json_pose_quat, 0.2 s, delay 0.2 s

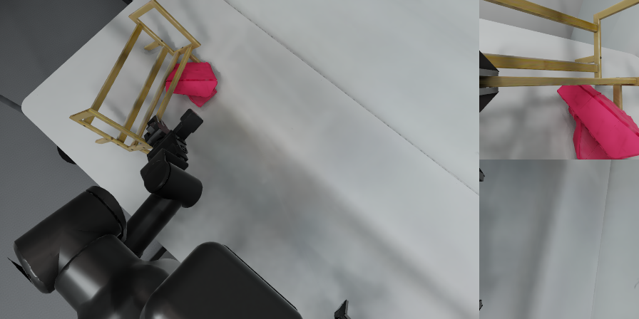R 246 -330 144, 77 22 -60, 27 -96 -1, 107. L 251 449 137, 30 74 -60, 16 -66 -73, 12. Camera 174 48 1052, 17 15 -98, 66 -75 0
{"right": {"position": [0.246, -0.330, 0.144], "rotation": [0.065, -0.885, -0.120, -0.445], "gripper": 0.107}, "left": {"position": [0.251, 0.449, 0.137], "rotation": [0.410, -0.895, -0.012, -0.173], "gripper": 0.012}}

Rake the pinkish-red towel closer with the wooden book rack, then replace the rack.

{"left": {"position": [0.239, 0.442, 0.134], "rotation": [0.405, -0.898, -0.007, -0.171], "gripper": 0.000}}
